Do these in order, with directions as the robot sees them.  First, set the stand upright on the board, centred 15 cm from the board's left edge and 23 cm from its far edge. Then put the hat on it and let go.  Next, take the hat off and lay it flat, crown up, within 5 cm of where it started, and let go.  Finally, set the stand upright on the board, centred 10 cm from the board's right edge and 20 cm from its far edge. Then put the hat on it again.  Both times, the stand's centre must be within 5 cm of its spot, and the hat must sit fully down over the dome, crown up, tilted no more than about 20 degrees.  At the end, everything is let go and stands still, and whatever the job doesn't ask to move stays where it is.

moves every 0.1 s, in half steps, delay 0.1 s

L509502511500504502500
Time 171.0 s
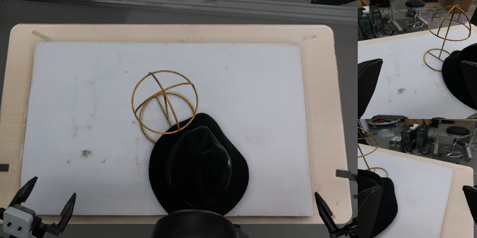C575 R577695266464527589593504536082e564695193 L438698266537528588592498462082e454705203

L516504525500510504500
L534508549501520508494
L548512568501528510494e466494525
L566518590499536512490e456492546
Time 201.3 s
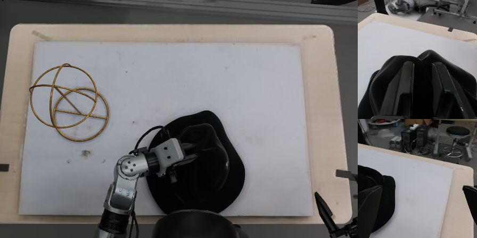C575 R577695266464527589593504536082e564695193 L513725290589533530532500405014e461712230

L507510493
L505502493
L505502492
L505502492
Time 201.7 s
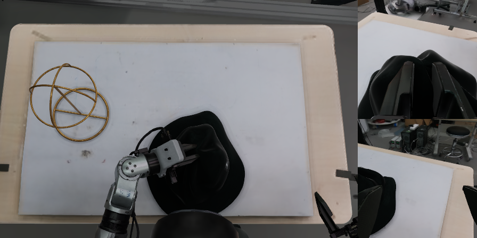C575 R577695266464527589593504536082e564695193 L513727290590533530531501405014e462712230

L505502492
L505502493
L504500496
hold
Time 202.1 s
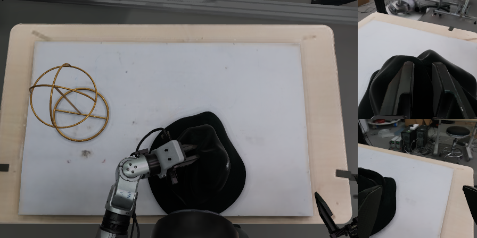C575 R577695266464527589593504536082e564695193 L513727289590532531532500405014e462712229

hold
hold
L502500498500500500519
L502500500500500500519
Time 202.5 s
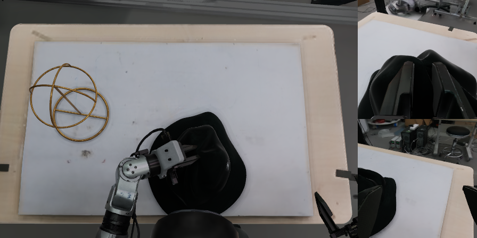C575 R577695266464527589593504536082e564695193 L513727289590532531532500405015e462712229

L500498500500500500514
hold
hold
hold
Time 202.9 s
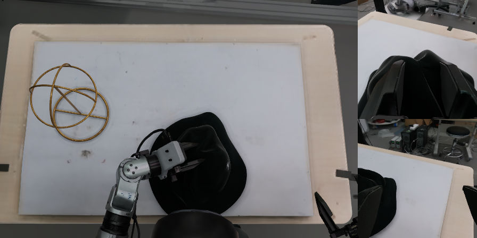C575 R577695266464527589593504536082e564695193 L513728289590532530532499405031e462712229

hold
L490490499500500500508
L479480494500500500508
L451462490500498500521
L429454488500496500518
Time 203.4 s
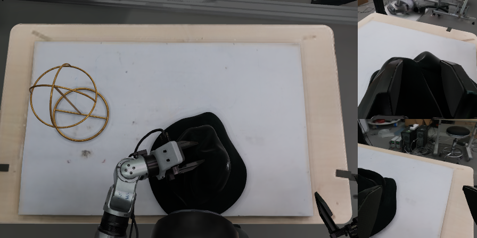C575 R577695266464527589593504536082e564695193 L511725288590532530532500405042e460712228

L398450503500476500514
L375454517498454500506
L358458529498440502508
L350462533498436504506
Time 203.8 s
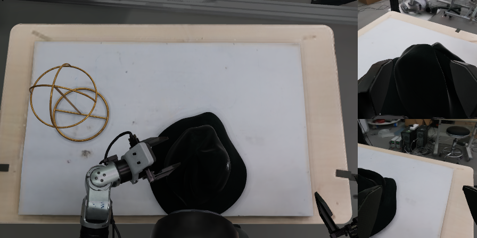C575 R577695266464527589593504536082e564695193 L494718288584533544547499411061e455711223

L344466532498436504508
L342470528498436504505
L339470520498434504500
L339470514496434504500
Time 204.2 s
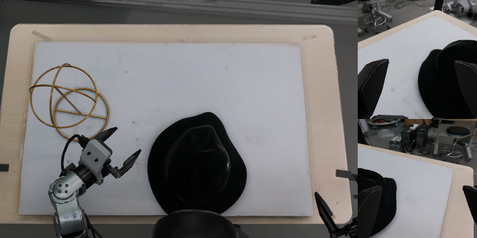C575 R577695266464527589593504536082e564695193 L468712293561535571576499435069e452709220

L338472506496434504500
L340472504496434504500
L359474500496442502500
L375480499496448502500
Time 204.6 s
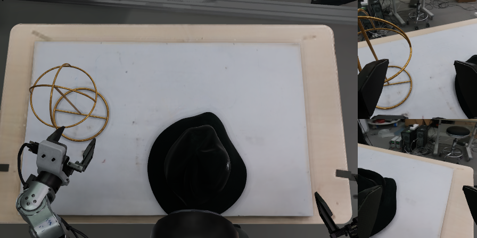C575 R577695266464527589593504536082e564695193 L443706295531536588594501467069e449708221

L407488496496462502500
L429494494496472502500
L455498496496482502500
L472500496498490502500
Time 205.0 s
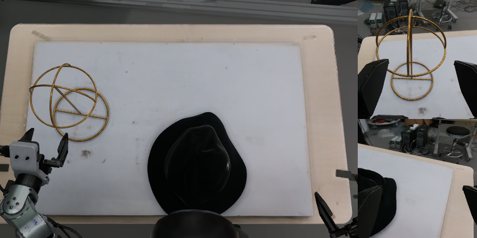C575 R577695266464527589593504536082e564695193 L430704295513537592599500485069e446706223

L482500496498494502500
L484500495498494502500
L484500497498494502500
L486500497498496504500
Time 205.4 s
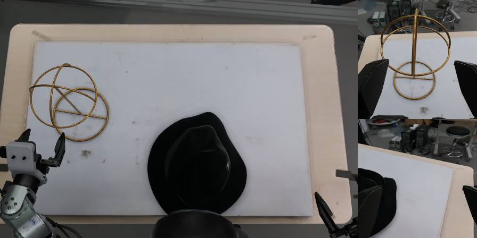C575 R577695266464527589593504536082e564695193 L428704295512538592599500488069e446706223

L488500497
L492500499
L496502498
hold
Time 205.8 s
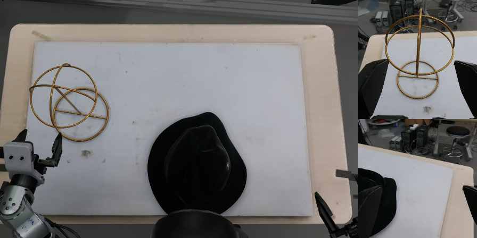C575 R577695266464527589593504536082e564695193 L427704295510538592599501489069e446706223

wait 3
L501504512
L502508522
L506518548500500500486
L510526565500502500486
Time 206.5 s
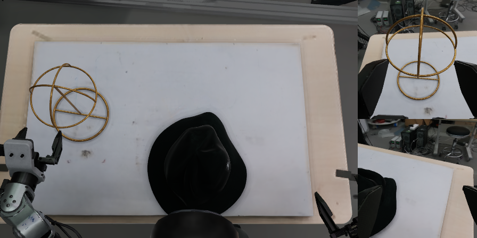C575 R577695266464527589593504536082e564695193 L427705297509538592599501490066e446706225

L511530575498502502483
L513534573498502502489
L511526557498502502491
L510520541500502500495
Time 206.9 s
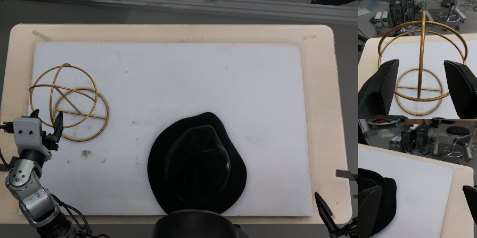C575 R577695266464527589593504536082e564695193 L428709309509539592599502489046e447706232

L508510523500502500460
L507502513500502500460
L507498507500502500472
L507496505502502500492
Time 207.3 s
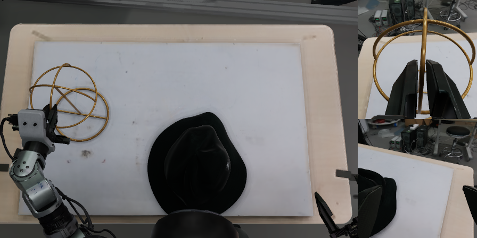C575 R577695266464527589593504536082e564695193 L428712313509539591599502490007e447706235

L507496505502502500495
L507496505502502500495
L507496505502502500495
L506480503
L504466502
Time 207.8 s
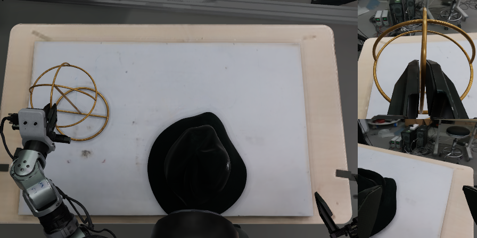C575 R577695266464527589593504536082e564695193 L428712313509540591599502490006e447705235

L504456502
L502448504
L502456504506502501495
L502472504506502501495
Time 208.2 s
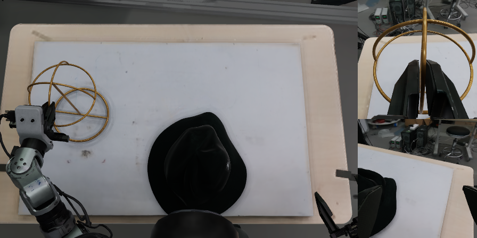C575 R577695266464527589593504536082e564695193 L428708313509542591599501490006e446704237

L502482502
L500480504506502503495
L500480504506502501495
L500482504506502501495
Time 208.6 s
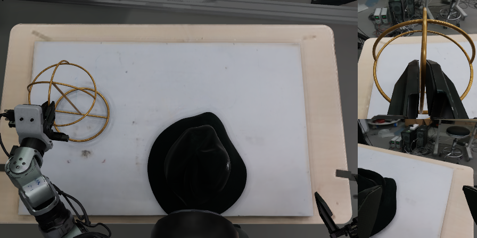C575 R577695266464527589593504536082e564695193 L428707313509542590599501490006e446704237

L502484504506502501495
L500488502
L498490502
L498496500
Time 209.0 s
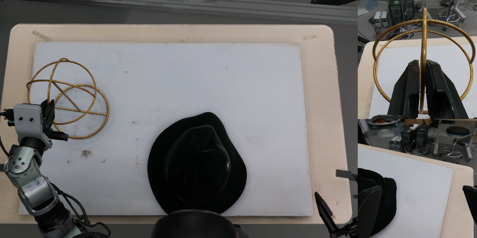C575 R577695266464527589593504536082e564695193 L429705313510540591599502489006e445703238

hold
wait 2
L514500505500502500495
L527498510500506500495
L558494521500514500495
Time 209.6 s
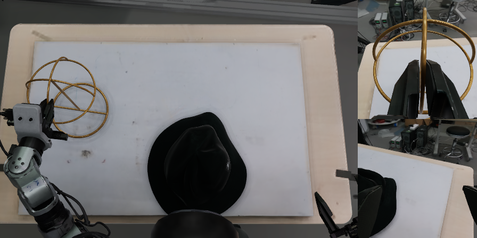C575 R577695266464527589593504536082e564695194 L429704313510539592599502489006e446703238

L581496527498520500495
R491498513500498500500 L609494534498528500495
R484498525498496498500 L626492539496534500495
R465496553498490498495 L640490540496536500495
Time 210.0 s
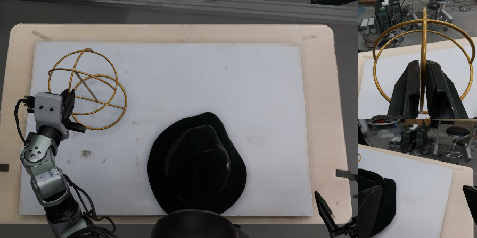C575 R577694267464526589593503537082e565696195 L443701319521538590597503476006e448703243

R452494573496488496495 L646492537496538500495
R432492594494484497493 L647496531496538500495
R419494606492482497495 L647496529496536500495
R409494610490480497494 L649494525494536501495
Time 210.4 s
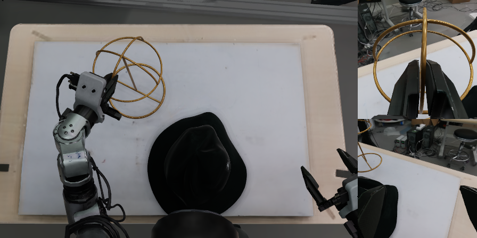C575 R566691284456528585589500545074e572696209 L471697327543537582588503452006e455700253

R405498611488480495500 L648492521494536501495
R405498607486480495500 L644494517496536502495
R405500603484480495500 L644494513496536502495
R415502588485484493500 L625492511498532504495
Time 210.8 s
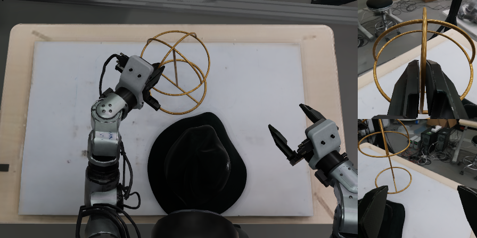C575 R550687302447531579583500556070e576694230 L493695330559538571577501436006e462696260

R428502575487486493500 L607492507498526504495
R452502552491492493500 L577498503498518502495
R465500537494494497500 L556498503500512502495
R484500520 L532498501502508502495
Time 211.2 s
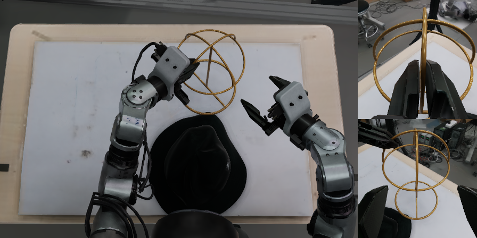C575 R538687314441538571577502563070e573689246 L510694332568539562567500426006e469692265

R493496511 L520494500
R497490506 L512494499
R497488506 L510494501
R499488506 L512492501
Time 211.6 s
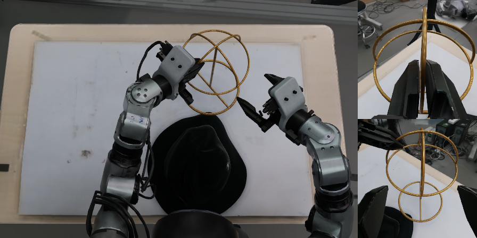C575 R537688315440540570577503564070e572688248 L512694332569539561566501425006e470692265

R499486506 L510494499
R498488504 L508494499
R498492502 L506496499
L504496500
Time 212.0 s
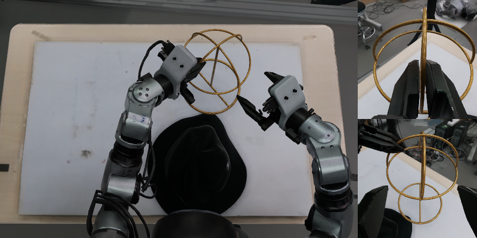C575 R537687316441539570577502564070e572688248 L513693332569539561565502424006e470691265

hold
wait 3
R493504509500500500495
R487510517500500500495
R475522538498502500487
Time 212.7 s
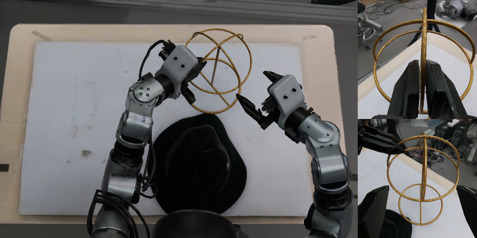C575 R536687316440538571577502564067e571688249 L513693332569539561565502424006e471691265

R469532553498502502489
R463536559498502502484
R465540559498502500489
R474530546498502498491
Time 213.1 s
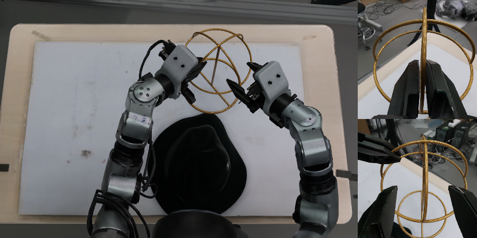C575 R530691325440538571577504563049e566688254 L513693332569539560565502424006e471691265

R483524534498502498495
R493514517500502498460
R495506507500500500460
R498498502502498500472
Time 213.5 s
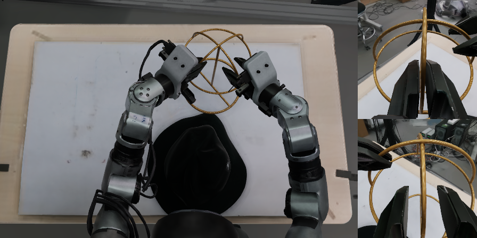C575 R527695331441539571578504562008e562688257 L513693332569539561565502424006e471691265

R498498500500498500492
R500498502502500500495
R500498502502500498495
R500496502502500498495
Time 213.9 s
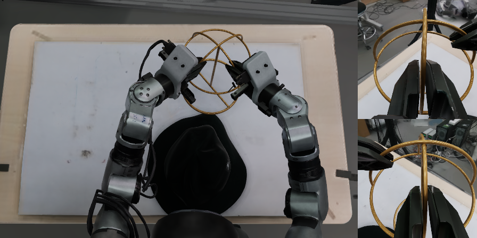C575 R527695330440539570577505563005e562688257 L513693332569539561565502424006e471691265

hold
hold
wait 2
L502500498498500500519
L502500498498500500519
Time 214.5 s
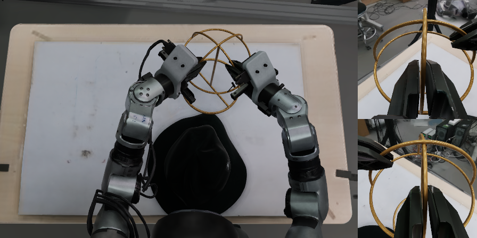C575 R527696331441539570578504563005e562688257 L513693332569539561565503424008e471691266

L498506500498498500514
R496490500 L494518501494498501500
R496490500 L496514500
R496492500 L496510500
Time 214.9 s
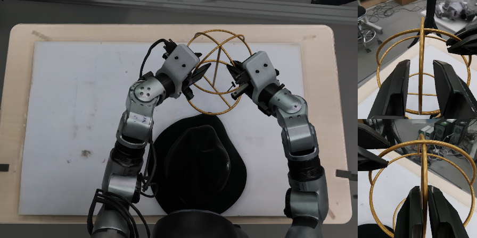C575 R527696331442540571578503562005e562688257 L514692332570538561564503424023e471691266

R498496500 L496508500
L487500491498498500508
L478492482500498500508
L452480462502500500523
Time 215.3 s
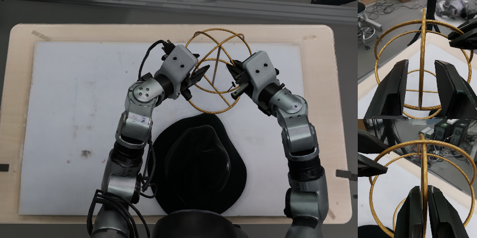C575 R527696331442539571578503562005e562688257 L512693331569539561565502424029e470692265

L435474448502500500520
R512504497500504502495 L406486438504492498521
R526510496500508502495 L390500435504484496512
R551522489500516500495 L376512435506480495516
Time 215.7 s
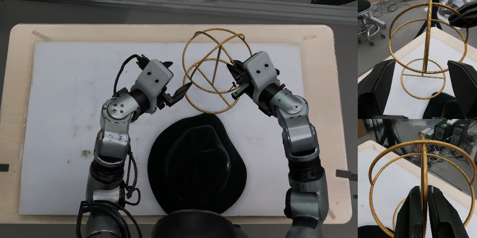C575 R528696331442539571578504562005e562688256 L498692322567539563568501427057e461696259

R573530487500524500495 L374512437509478493512
R601538481500532500495 L374510433509478493517
R616538476500538500495 L373504429512476495512
R624532467502540498495 L376498421514474497506
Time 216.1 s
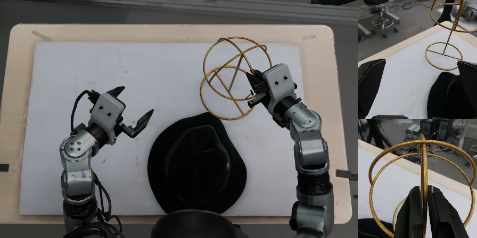C575 R542703327453540579587505549005e566693249 L475697310558537572578499437078e451704243

R621526461504538498495 L382498412514472497500
R599520465504532500495 L387492404514470497500
R580518473504528500495 L393490399512468497500
R551520483502518500495 L407490408510472499500
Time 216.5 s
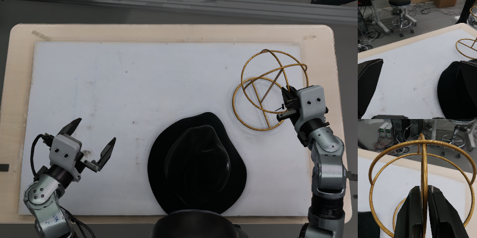C575 R561708321472540587596504529005e569697238 L455699293546531583588499452081e449708224

R531528487500510498495 L420492417508476499500
R517536492 L443494441504484502500
R511540493 L460496457502490502500
R505530493 L478500476
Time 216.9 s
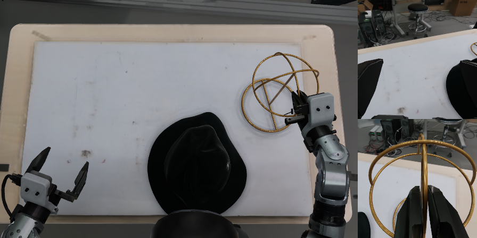C575 R566711320477538590597504523005e569699235 L442697281535526590593500464081e452708213

R501520494 L489504485
R499514494 L493506493
R499514494 L495508494
R501514494 L497508494
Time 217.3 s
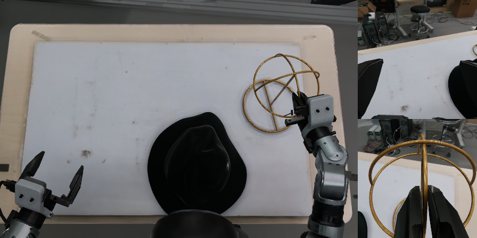C575 R567713320478538590597503523005e569699235 L441697279533525591594500465081e452708212

R501514494 L497508494
R502512496 L498506496
R500508498
R500506498
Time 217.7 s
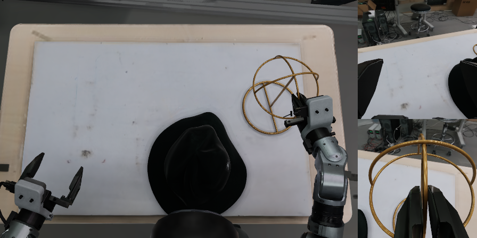C575 R567714319478539590597503523005e569699234 L440698279533526591594500466081e452708211

R500504498
R500504498
R500504498
R500504498
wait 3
R500502498500500500519
R500502500500500500519
R500502500500500500513
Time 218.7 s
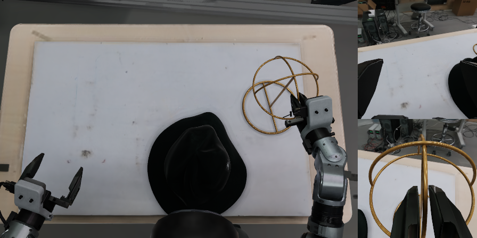C575 R567714319478538590597503523015e569699234 L440698278533527591594500466081e452708211

hold
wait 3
R505496486500500500509
R507488471500500500509
R503478444500498502524
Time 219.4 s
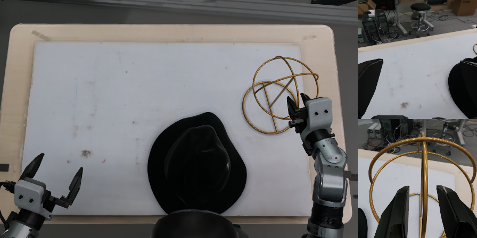C575 R567715318478539589597503523028e569700232 L440698278533527591594500466081e452708211

R497468426502496502520
R468476414504480502526
R440486413508462501517
R408500412510448501524
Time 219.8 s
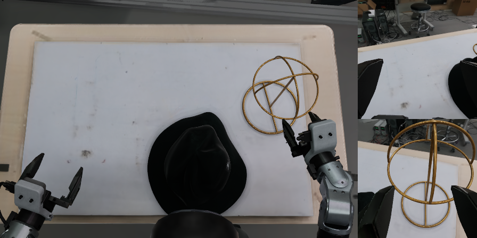C575 R565713304472540587596505529061e570700221 L440698278533527591594500466081e452708211

R388504410512442501517
R372510413512436503509
R368514415510434503500
R381516426508442503500
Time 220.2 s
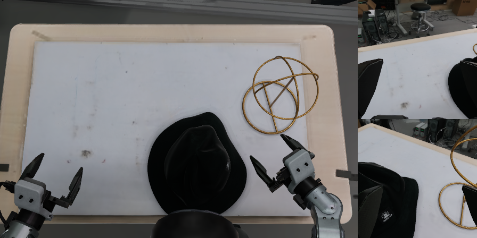C575 R546715288442535574580504560080e569699208 L440698278533527591594500466081e452708211

R394516435506450501500
R424512453504464502500
R445510465502474502500
R472508478500486502500
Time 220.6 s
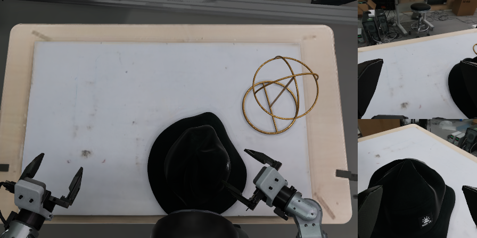C575 R530717278424532556560501580080e568699205 L440698278533527591594500466081e452708211

R487506487
R497504492
R497504494
R497502494
